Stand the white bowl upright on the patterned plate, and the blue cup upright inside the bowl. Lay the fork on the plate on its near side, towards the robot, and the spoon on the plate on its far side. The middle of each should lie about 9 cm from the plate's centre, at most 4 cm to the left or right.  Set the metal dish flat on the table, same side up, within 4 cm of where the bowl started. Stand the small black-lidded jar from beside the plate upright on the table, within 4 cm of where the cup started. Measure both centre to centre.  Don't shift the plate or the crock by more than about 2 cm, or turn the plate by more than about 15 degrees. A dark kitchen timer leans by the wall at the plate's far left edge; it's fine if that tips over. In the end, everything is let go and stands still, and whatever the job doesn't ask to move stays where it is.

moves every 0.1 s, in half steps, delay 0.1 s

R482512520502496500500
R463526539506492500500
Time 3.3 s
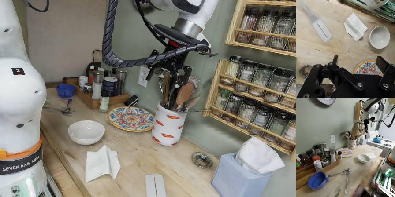C521 R519554395472595489416481551088e433466349

R445538557508488500500
R435544567510488498493
R429542567510488498493
R427538565512488496495
R425536563512490496500
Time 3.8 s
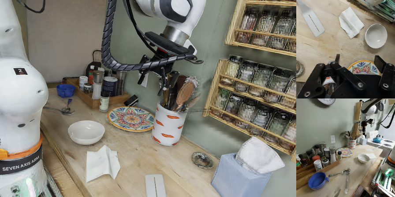C521 R512560404472595489412479544081e432466350

R425536563514490496500
R425536561512492496500
R425536561512492496493
R425536561512492496493
R427536561512492496495
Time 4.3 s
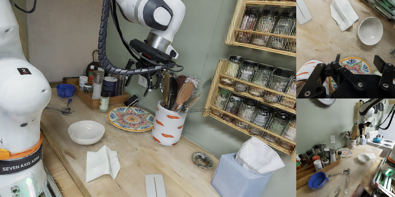C521 R499569417474596492408478533076e430466349

R425536559512492496500
R425536557512490496500
R425534557512490496500
R423534555512490496493
R423534555512492496493
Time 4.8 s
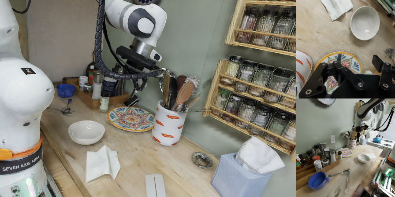C521 R488576428475597494406477525074e429466350

R425534555512492496495
R425536553512492496500
R425536553512492496500
R425538553510492498500
R423538553510490498492
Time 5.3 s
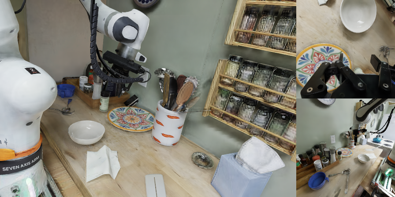C521 R473583440478597499403478514067e428466351

R425540555508490498492
R425542555508490498495
R425542555508490498500
R423542553510490498500
R423542551510492498500
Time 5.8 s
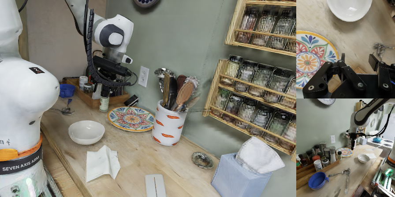C521 R461590449479598502402479505059e429466354

R423540549508492498493
R423540549508490496493
R423540549508490496495
R419540549508490498500
R419540547508490498500
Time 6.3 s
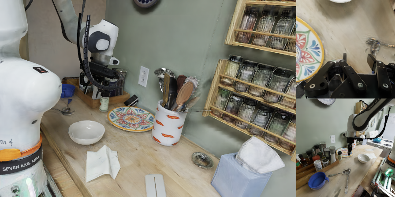C521 R445597459481598505402481494053e430467362

R419540547508492498500
R419538549508492498492
R417536551508492498492
R417536553508490498495
R419534553508490498500
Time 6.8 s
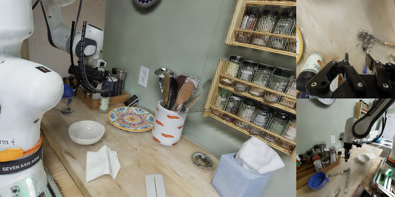C521 R430605467483598509402484485045e430468370

R425532551508492498500
R435530547506492498500
R447526541506494498500
R464518533504496498500
R470514528504496498494
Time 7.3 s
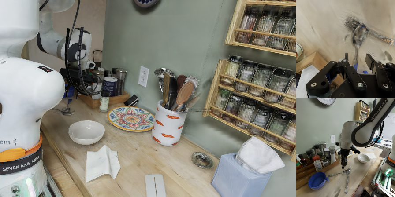C521 R417610473483598512403486478045e430470378

R474510526502498498494
R476508522502498498500
R478508522
R480508520502498498500
R480508520
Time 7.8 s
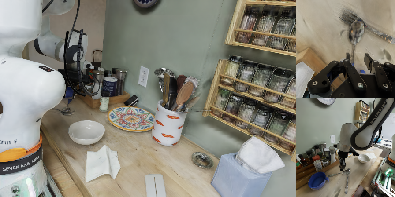C521 R413612476483598512404486476039e430472382

R480508520502498498500
R482506518
R486504514
R492502512
R494500510
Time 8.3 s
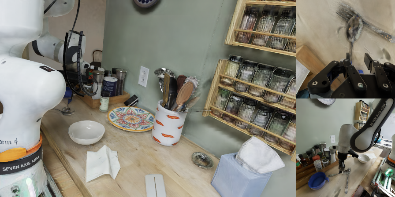C521 R410613477483598512404487474039e430473384

R496500510
R496498510
R496500508
R498500504
hold
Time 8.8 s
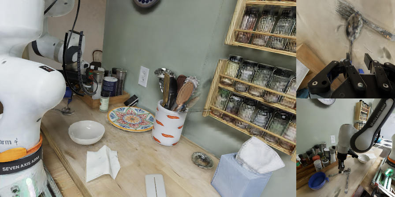C521 R410613478484598513404487474039e429473385

hold
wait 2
R502506500502500500493
R502512500502500500493
R502518500500502500495
R502522498
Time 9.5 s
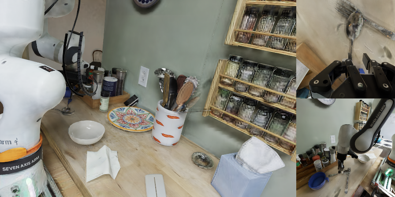C521 R410614479484598514404488475032e430473386

R502522498
R504522500
R504520500
R504520500500502498500
R504520502
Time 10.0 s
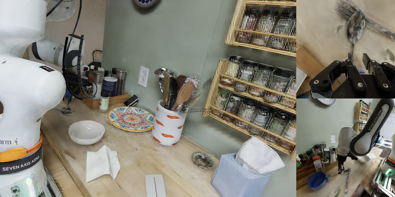C521 R410618479484598514404487475032e430475388

R504520502
R504520502500502500500
R504522502
R504522502
R502518502
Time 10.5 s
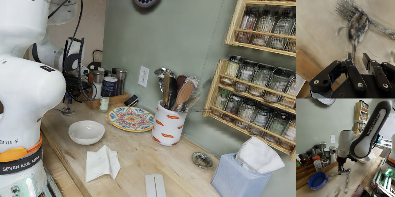C521 R410622479484598514404488476032e431476391

R502514502
R502510502
R502508502
R504508500
R504508500
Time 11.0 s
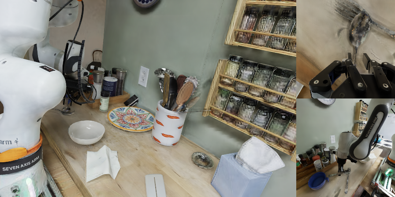C521 R410624479484598514404488477032e431477394

R504508500
R504508500
R502508500
R502510500
R502510500
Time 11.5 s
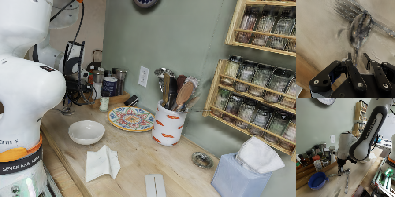C521 R410625479484598514404488477032e431478395

R504510500
R504514500
R504516500
R500500500
hold
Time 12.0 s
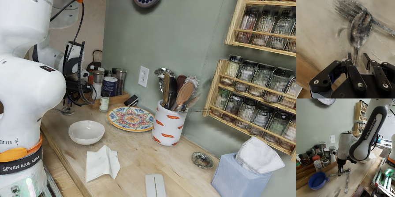C521 R410625480484598514404488477032e431478395

hold
hold
R502500498500500500468
R502500498500500500468
R502500498500500500471
R502500498500500500482
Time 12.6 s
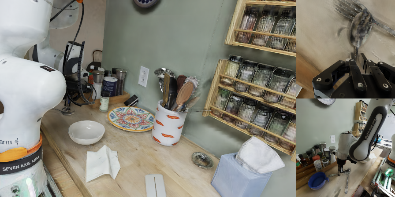C521 R410625480484598515404488477018e431478395

R500500498500500500491
R500500498500500500495
R500500498500500500495
R500500498500500500495
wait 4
R510456500
R520414502
R518414502
R516426498
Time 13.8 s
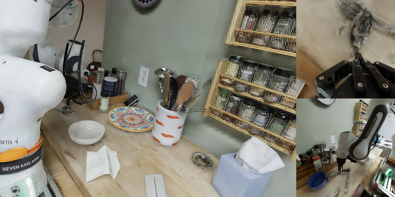C521 R411622480485598515403488477005e431477393

R510452494
R508476490
R506488488
R506490488
R506490490
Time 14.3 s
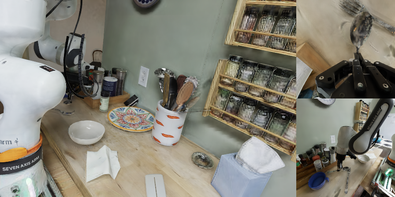C521 R412616481485598515403488477005e430474388

R504490492
R500490494
R498494496
R498498498
hold
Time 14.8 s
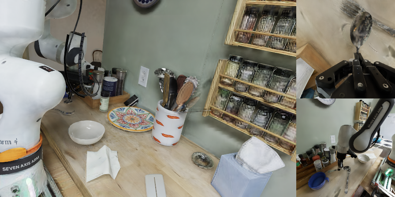C521 R413614480484598515403488477005e430473386

hold
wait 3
R516492480496516500495
R531482458492534498495
R547472439490548496495
R555464427490556494495
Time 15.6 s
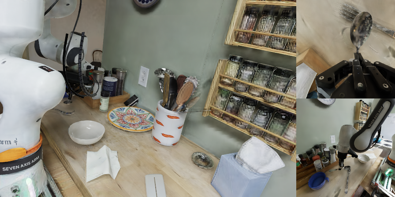C521 R415614477485598513402487485005e430473384

R561460423490558492495
R563460423492560492495
R567462427492560490495
R569464429494560490495
R573466435494560490495
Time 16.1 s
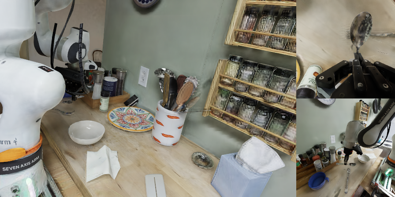C521 R425609465492599511403489520005e429468371

R573468437496560490495
R577470443496560490495
R579474449498560490495
R583476457500560492495
R587478461500560492495
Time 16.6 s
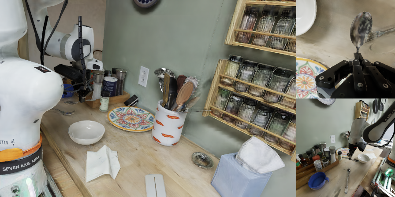C521 R438605455499600510416494554005e426467359

R590482469500560492495
R594486475502560492495
R598490487502560492495
R600494495504558492495
R600498505504558492495
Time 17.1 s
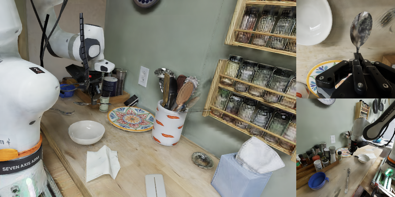C521 R453603449504599509439495579005e425466355

R600500517506558492495
R600504533508558492495
R599510545510558492495
R595516555510558492495
R593520561512558494495
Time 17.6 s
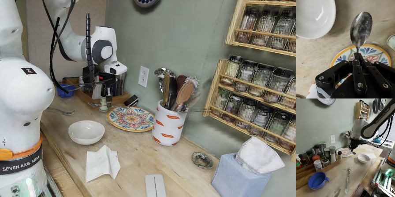C521 R474602448513599509474495596005e427467358

R591524569514558494495
R589526573514558494495
R587528579514558494495
R585528585516558494495
R583530591518556494495
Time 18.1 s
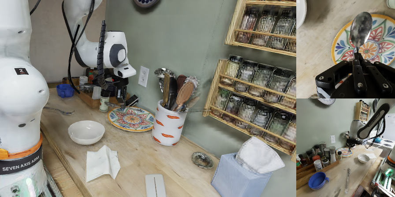C521 R490603455521597509509489599005e436468368

R581532595520556494495
R581534595522556494495
R583536595522556494495
R581538597522554494495
R579538597522554494495
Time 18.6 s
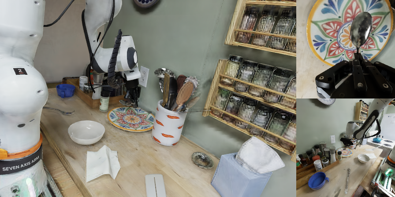C521 R504605466529595510542478588005e447472377

R571546593520546494495
R561550585518538494495
R545548569512526496495
R533550558510516498495
R525550550506510498495
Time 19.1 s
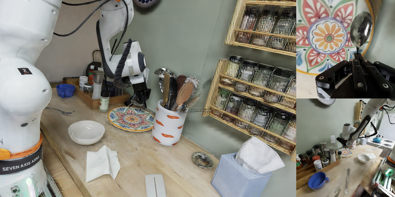C521 R515610476534593511562469572005e455478387

R521548544506506496495
R517544540506504496495
R513542536504502496495
R510540532
R508538530
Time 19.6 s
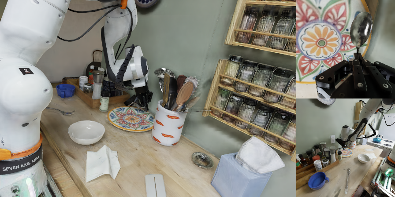C521 R518614479535593510565468570005e458482391

R508538530
R506534528
R506532526
R504530524
R504526524
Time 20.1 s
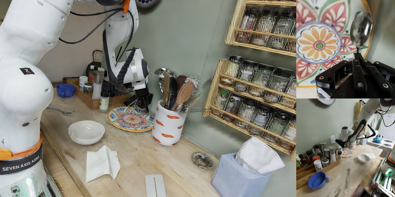C521 R519617480535593510565469570005e459484393

R502524524
R502522524
R502520524
R502520522
R500520518
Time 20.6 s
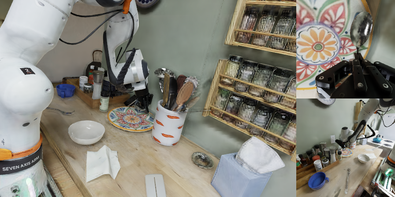C521 R519619481535593511564468569005e460485394

R500516514
R502508508
R502500504
R502496500
R500494498
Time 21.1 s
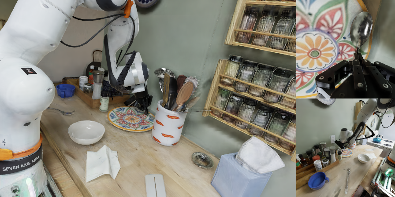C521 R519621484536593512564466569005e460487397

R498496496
R498496496
R498496496
R498496496
R498496496
R498496496
R498496496
R498496496
R498496496
R498496496
R498498494
R498498494
R496500494
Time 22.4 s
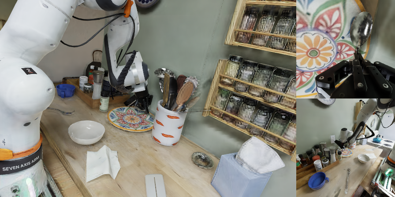C521 R520621484536592512564466569005e460487397

R498500494
R498500496
hold
hold
hold
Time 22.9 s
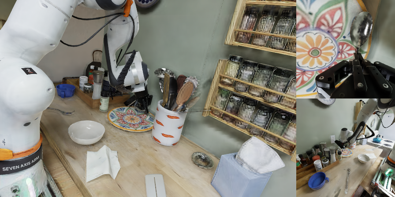C521 R519621483536593512564466569005e460487397

hold
R500502500500500500517
R500502500500500500517
R500500500500500500516
R500500500500500500506
hold
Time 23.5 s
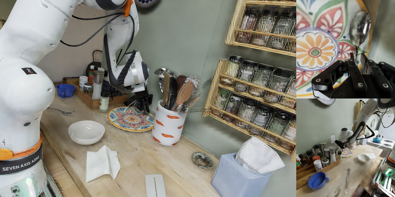C521 R519621483536593512564466569022e460486396

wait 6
R488462486
R474422474
R449414463498496504500
R427420455496494506500
R417438453492492506500
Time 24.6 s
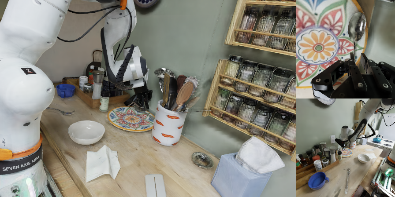C521 R516613482536592513564466569022e456482392

R407464453490490508500
R405480455490488508500
R403490459490486508500
R403492461490486508505
R402492465490486508505
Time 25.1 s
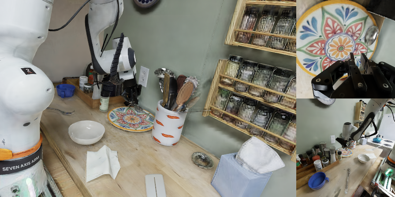C521 R499607475531594512560471574023e448474383

R402488467490486508500
R402488469490486508500
R402486471492486508500
R402486471492486508500
R402488473492486508500
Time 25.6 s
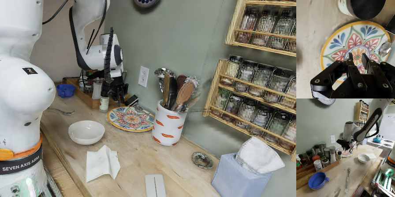C521 R481607469526596509555477580027e441471377

R402488473492486508500
R402490477492486508500
R402492479492484508505
R402492481494484508505
R402492483494484508500
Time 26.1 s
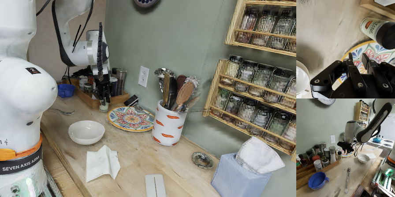C521 R465607465521598507550483585028e435469373

R402494485494484510500
R400494487494484510500
R402496491494484510500
R400498493494484510500
R400500495494484510500
